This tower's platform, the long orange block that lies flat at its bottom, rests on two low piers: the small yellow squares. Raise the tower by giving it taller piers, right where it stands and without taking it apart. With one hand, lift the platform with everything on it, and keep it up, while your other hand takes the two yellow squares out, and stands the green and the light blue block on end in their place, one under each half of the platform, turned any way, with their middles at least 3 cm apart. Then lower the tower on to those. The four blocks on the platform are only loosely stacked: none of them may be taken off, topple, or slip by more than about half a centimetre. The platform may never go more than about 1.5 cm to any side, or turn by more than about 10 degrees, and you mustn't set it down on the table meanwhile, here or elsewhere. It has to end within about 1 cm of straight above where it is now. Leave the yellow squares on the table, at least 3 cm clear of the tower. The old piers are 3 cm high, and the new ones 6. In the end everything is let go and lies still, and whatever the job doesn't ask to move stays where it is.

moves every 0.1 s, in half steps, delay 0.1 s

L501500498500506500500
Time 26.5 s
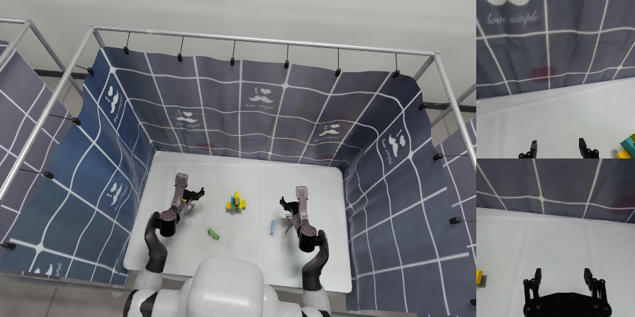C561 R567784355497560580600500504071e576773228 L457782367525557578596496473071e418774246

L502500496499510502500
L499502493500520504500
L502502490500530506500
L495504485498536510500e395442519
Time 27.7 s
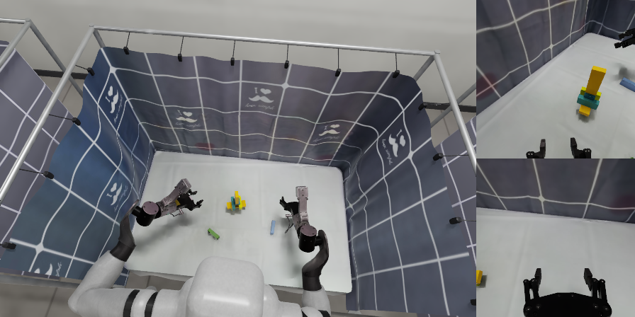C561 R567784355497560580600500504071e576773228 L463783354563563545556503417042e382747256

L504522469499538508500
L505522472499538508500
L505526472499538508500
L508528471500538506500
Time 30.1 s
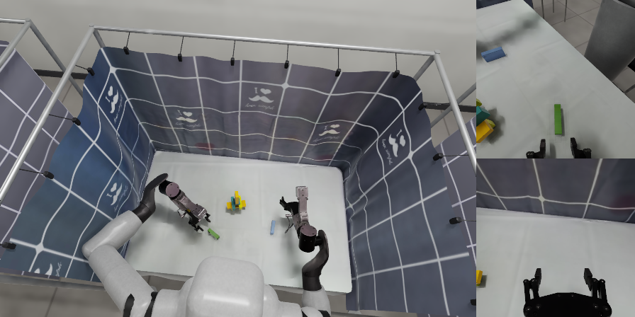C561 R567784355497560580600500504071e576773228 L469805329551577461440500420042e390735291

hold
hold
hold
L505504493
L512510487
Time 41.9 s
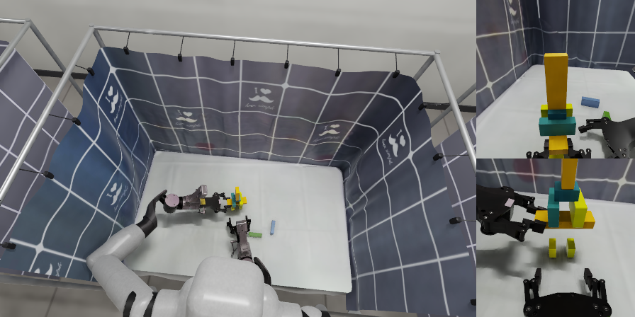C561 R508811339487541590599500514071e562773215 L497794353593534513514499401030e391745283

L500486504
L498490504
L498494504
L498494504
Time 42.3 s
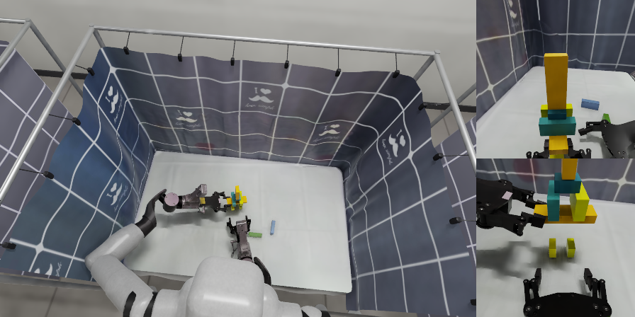C561 R508811339487541590599500514071e562773215 L497792353593534513514499401030e390744283

L500494504
L500494504
L499496502
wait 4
R499502508503500499500
R497504518506500500500
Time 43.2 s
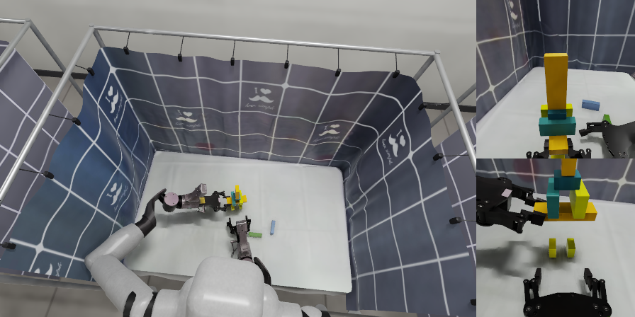C561 R508811340487541590599500514071e562773216 L497792353593534513515499401030e390744283

R495512539508498501500
R493518553510498502500
R496516563506500500500
R496514563
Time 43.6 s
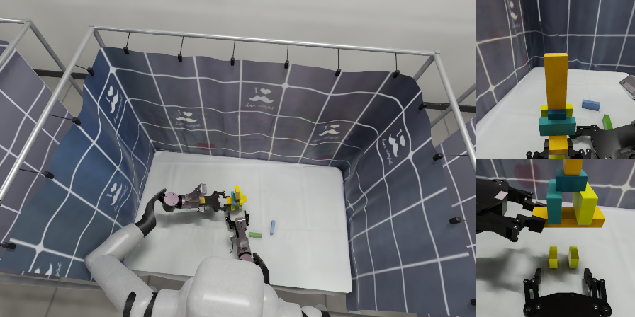C561 R506814347486535593599500515071e561775222 L497792353593534514515499401030e390744283

R497504549e501508550
R500500532e510504539
R498500514501498498460
R500500504500500500460
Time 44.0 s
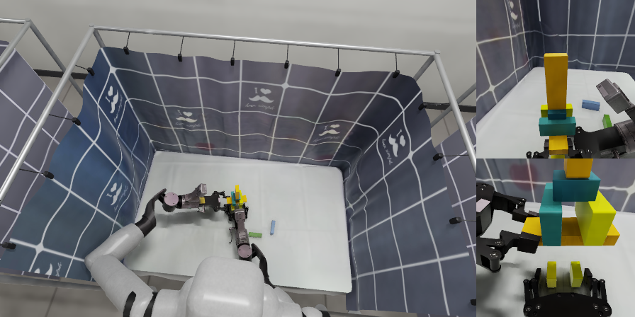C561 R505814356486535593599500515065e559777230 L497792353593534514515499401030e390744283

R501502498500500500460
R501502498500500500460
R501504498500500500471
R501504498500500500473
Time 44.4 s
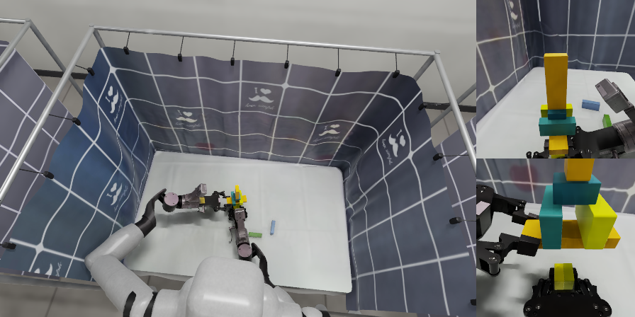C561 R505814356486534593599500515028e560777231 L497792353593534514515499401030e390744283

R501504498498500499473
R501504498498500499473
R502496494500496500490
R501490492500494500490
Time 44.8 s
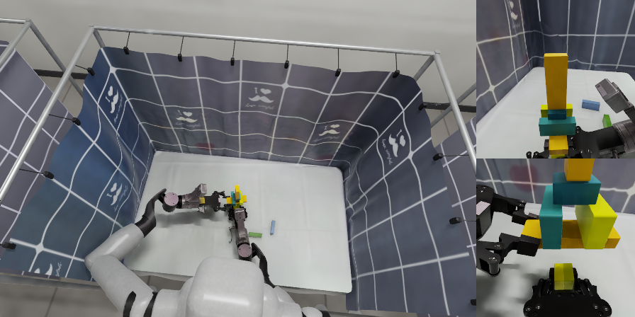C561 R505814356485535593599500516028e561776230 L497792353593534514515499401030e390744283

R495486476500486500490
R486482462500478500490
R472490447500472500490
R459494442500470500490
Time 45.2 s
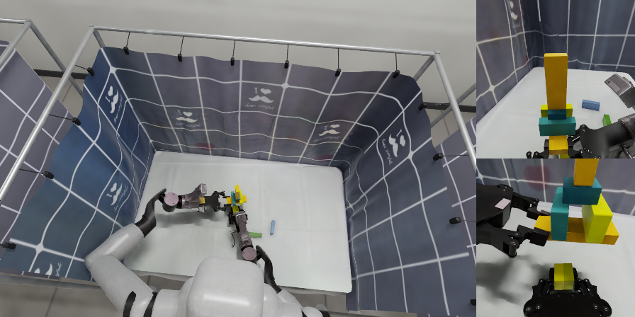C561 R503812350475535590596500527028e567775228 L497792353593534514515499401030e390744283

R461496452500474500490
R461496458502476501490
R462496461502478501490
R465498464500480500490
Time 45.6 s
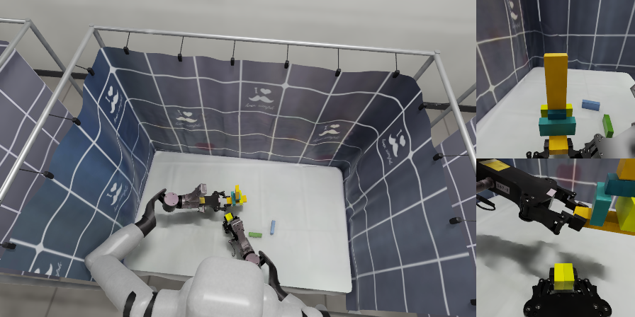C561 R495812340459535584590500544028e573773226 L497792353593534514515499401030e390744283

R471496471502484501490
R481496483502490501490
R484498487502490501490
R486500488502490501490
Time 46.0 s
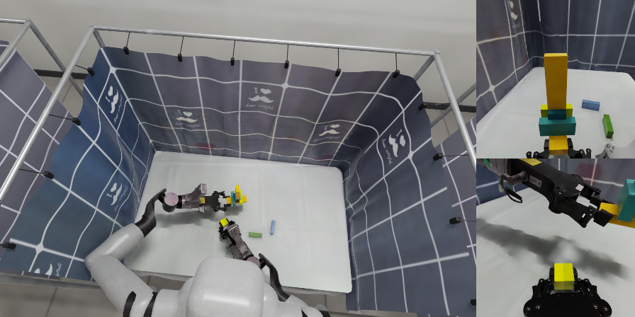C561 R490813335450535579585500553028e576772225 L497792353593534514515499401030e390744283

R487502488500490500490
R489502491500492500490
R490502494502492501490
R490502494502492501490
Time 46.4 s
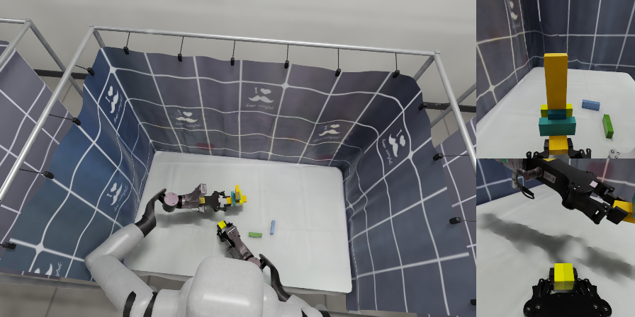C561 R487814332445535576581500558028e578772226 L497792353593534514515499401030e390744283

R495504496500494500490
R496506498500494500490
R498504499
R500504500
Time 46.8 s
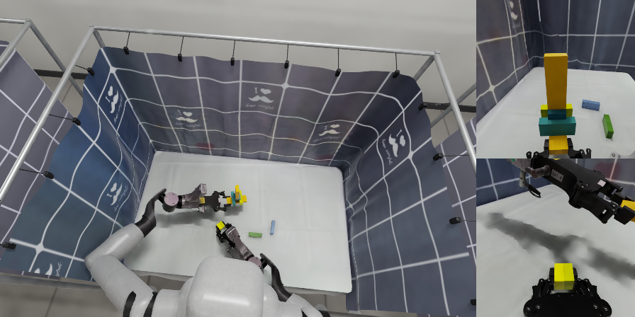C561 R486814332442534574579500562028e578772227 L497792353593534514515499401030e390744283

R501504498
R501504498
R501504498
R501504498
R501504498
R501504498
R501504498500500500517
R501504498500500500517
R500504500500500500515
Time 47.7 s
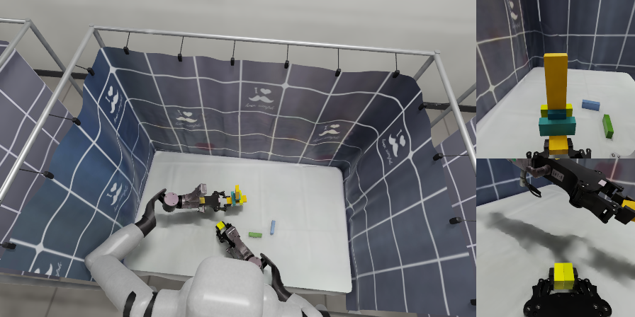C561 R487816331442535573578500562040e579772227 L497792353593534514515499401030e390744283

R497494501
R497494501
R499494502
R499494502
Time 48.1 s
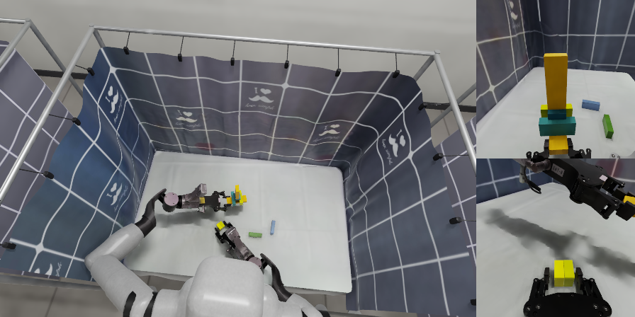C561 R486815331442535573578500562043e579772227 L497792353593534514515499401030e390744283

R499486502
R499476502
R504456502498498495500
R508442501495496491500
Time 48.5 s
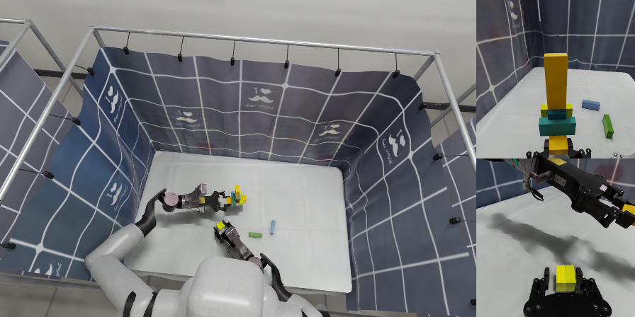C561 R486812331441535573578500563043e580771227 L497792353593534514515499401030e390744283

R517444501493490484500
R524460499489482474500
R532476500487480469500
R538484503488482471500
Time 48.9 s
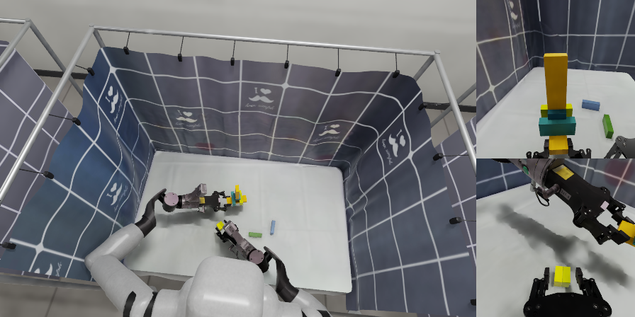C561 R489804329441553561570494572043e586769233 L497792353593534514515499401030e390744283

R544492499488482471500
R546492497487480469500
R546492497487480469500
R544492499487480469500
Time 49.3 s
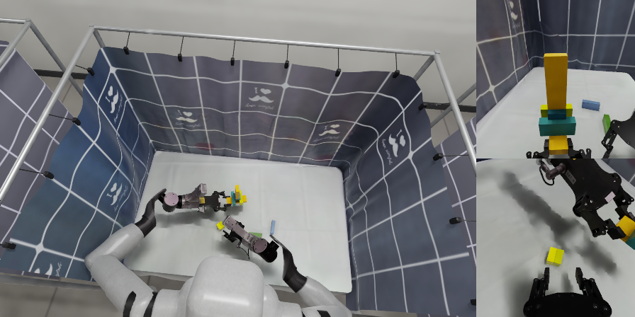C561 R497804327446569548558490581043e592765243 L497792353593534514515499401030e390744283

R545494497487480469500
R544492499487480469500
R545494497487480469500
R546494499487482469500
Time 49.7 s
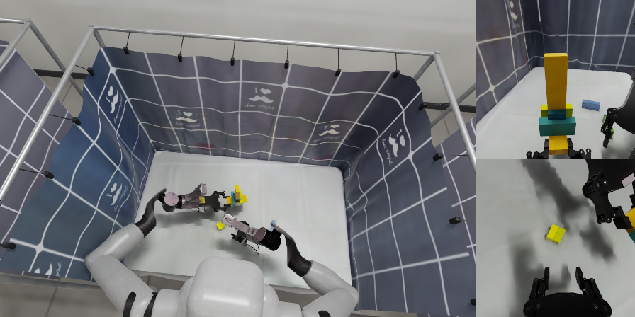C561 R505804323457585531543490590043e598756259 L497792353593534514515499401030e390744283

R550494499488482467500
R564496507490480461500e529346620
R550492521498488473500
R534490516498490480500
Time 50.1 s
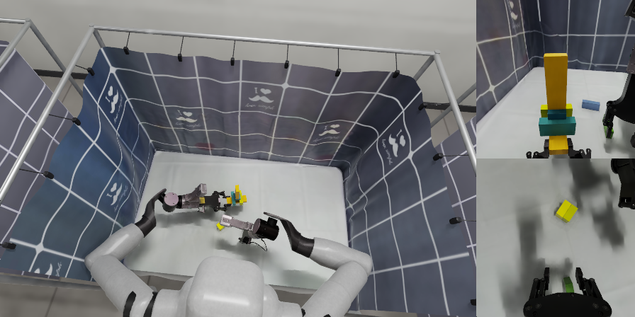C561 R513804321472595516529492595043e604735279 L497792353593534514515499401030e390744283

R527496498491488481500
R528494505495488481500
R521494507496494488500
R516496502495492487500
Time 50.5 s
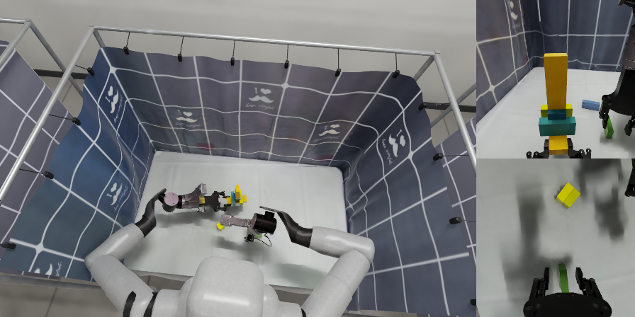C561 R518804320483598509521495598043e601721289 L497792353593534514515499401030e390744283

R517498501493490484500e474442537
R516496502492490482500
R516494509496492483500
R513496505495492485500
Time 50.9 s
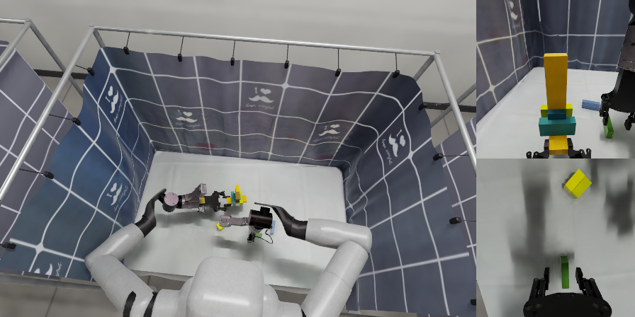C561 R521804319492600503514499599043e597713294 L497792353593534514515499401030e390744283

R514498503495490485500e462442530
R508498506497494490500e474454522
R508496512
R502498505
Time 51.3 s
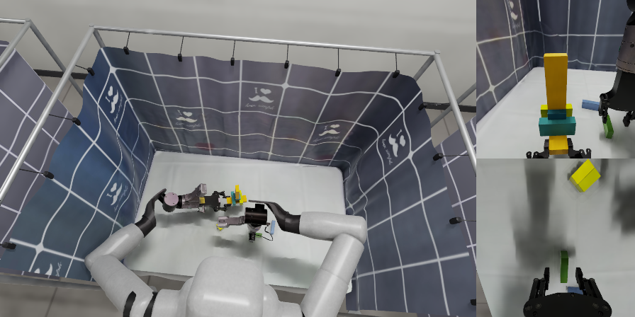C561 R523804319500600499509501600043e592706299 L497792353593534514515499401030e390744283

hold
hold
R501504503501500498500
R503512503500500494500
R506528502500500485500
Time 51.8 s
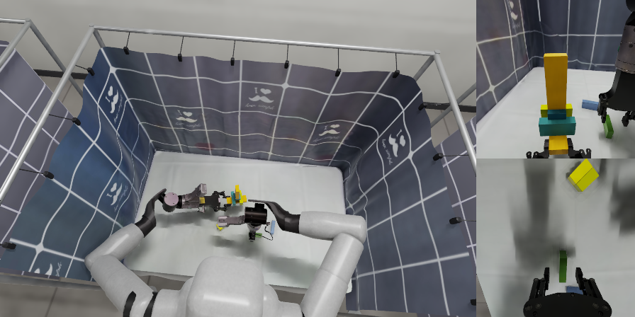C561 R523804320501600499509500600043e590706300 L497792353593534514515499401030e390744283

R504540502498500480500e439494533
R502546501497498481484e432494533
R503542508501498483484
R503530503500500489490
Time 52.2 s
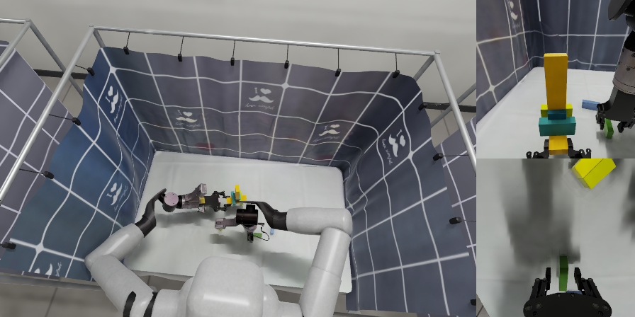C561 R523812321513599498509501600035e581705304 L497792353593534514515499401030e390744283

R502522496e469492511
R503512499499500497471e480484507
R504500506502498496471
R501498503501500498483
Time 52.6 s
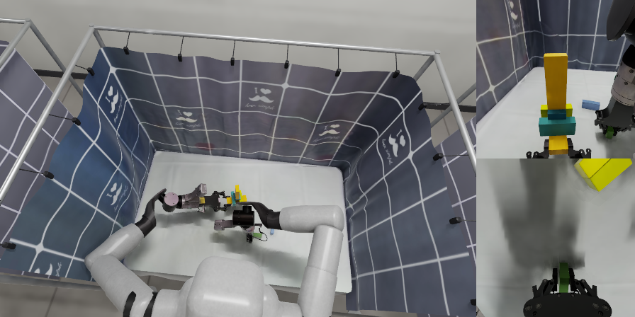C561 R523815320516599498509501600016e575705306 L497792353593534514515499401030e390744283

R502500501500500500487
R500500500500500500487
R500500500500500500487
R502494501
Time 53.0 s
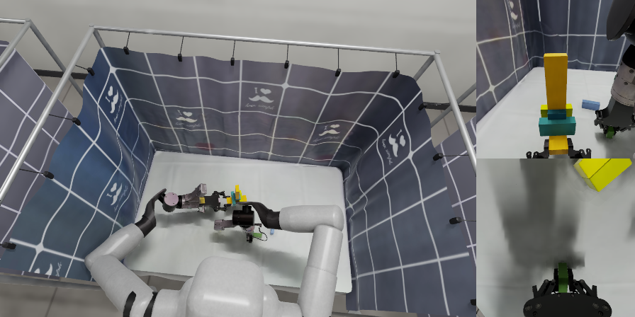C561 R523815320517599498509501600014e575705306 L497792353593534514515499401030e390744283

R499488502
R499474502504504506490
R497464503508508512490e529466488
R492462508516514519490e545464480
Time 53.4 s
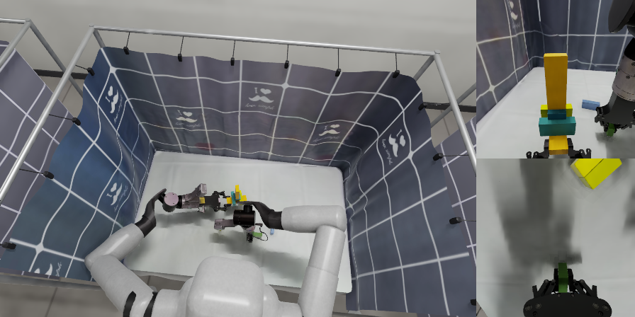C561 R523812320514599499511500599014e578703305 L497792353593534514515499401030e390744283

R493460517521514524490
R490468513519516527490
R485474515520518530490
R484488513519520532490e552502467
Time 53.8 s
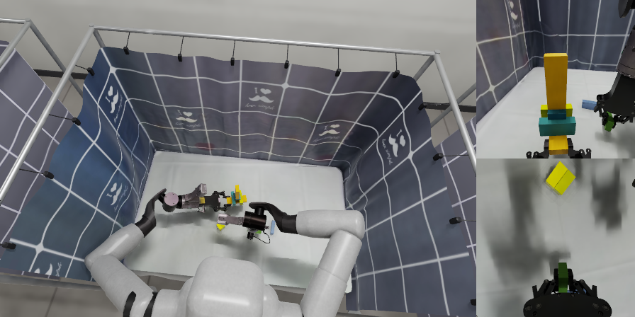C561 R521805324497599513523488597014e589700300 L497792353593534514515499401030e390744283

R485496511519520532490e545504469
R492500514519518527490
R489502511519518527490
R487504510518518529490
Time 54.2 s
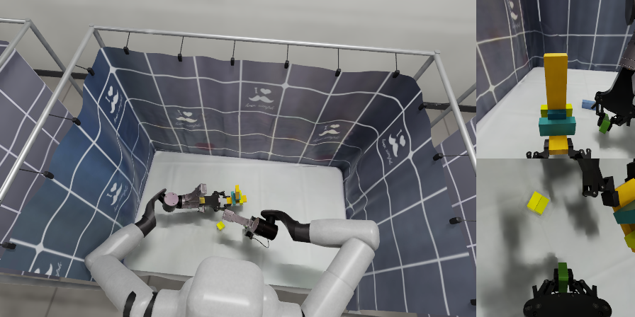C561 R518803328479593530539480590014e599703293 L497792353593534514515499401030e390744283

R488504508516518528490
R490506509516520528490
R488506508518518529490e527550466
R489506506516518528490e523552466
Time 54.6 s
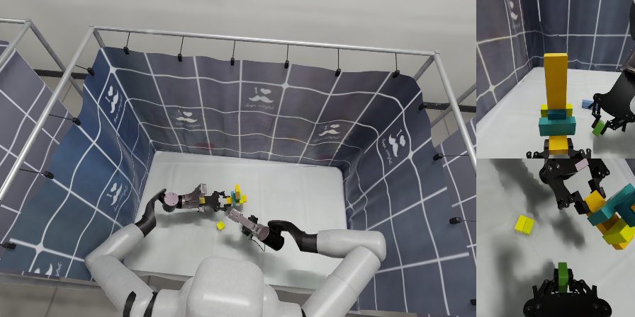C561 R515803332465581547555477580014e605710287 L497792353593534514515499401030e390744283

R486504507516520528490
R485504509518520529490
R487506510518518529490
R491508511516518528490
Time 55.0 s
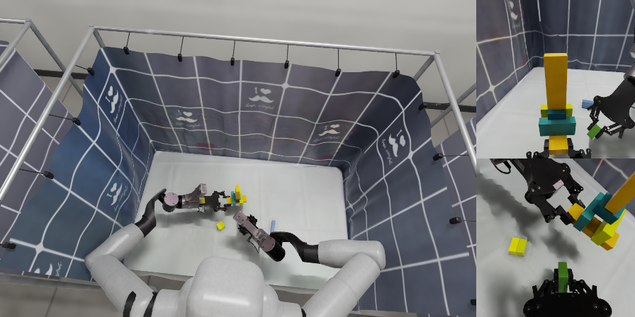C561 R511802336457564564570479569014e608720282 L497792353593534514515499401030e390744283

R492510510516518528490
R487508510518518529490
R485510509517518527490
R490510503508512516490
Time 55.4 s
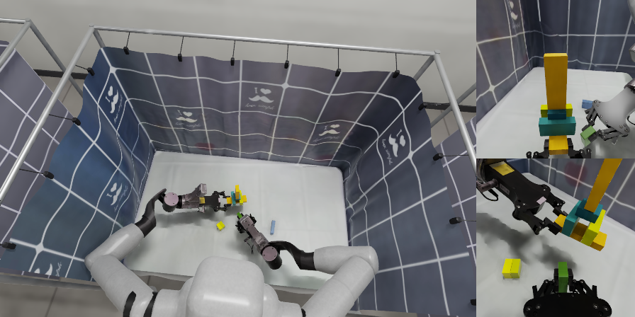C561 R509802339455544578582486556014e606730280 L497792353593534514515499401030e390744283

R490508503507510514490e487538488
R492500510514512519490
R491506507511512520490
R491508505511512520490
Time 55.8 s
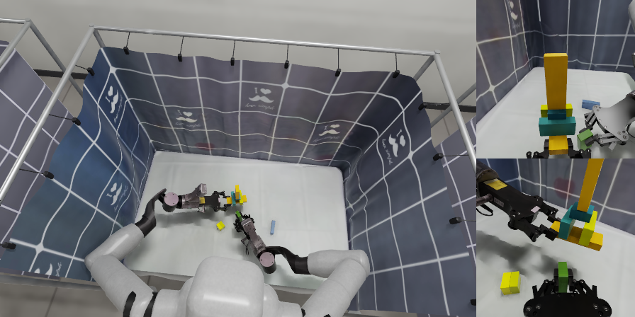C561 R508802341457531585588492548014e602738279 L497792353593534514515499401030e390744283

R490504509515514521490
R493508506509510515490
R495508502504506510490
R499500502504502506490
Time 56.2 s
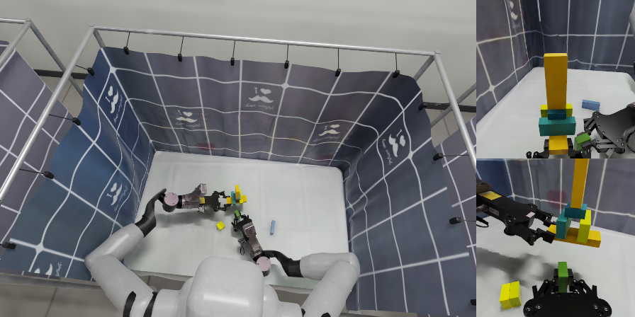C561 R506803343460519590591499541014e598745278 L497792353593534514515499401030e390744283

hold
hold
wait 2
R496500509
R492500518
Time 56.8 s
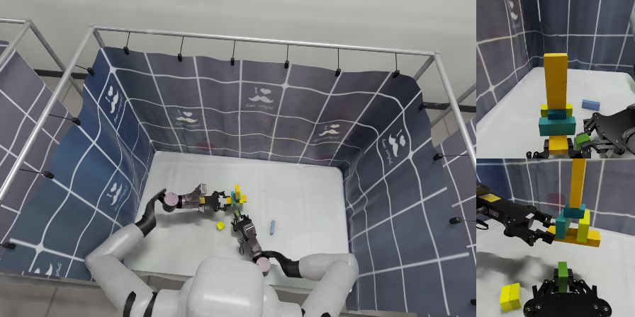C561 R506803343460518590592500540014e597746278 L497792353593534514515499401030e390744283

R485498531
R484498539500500500490
R485496537
R489496526
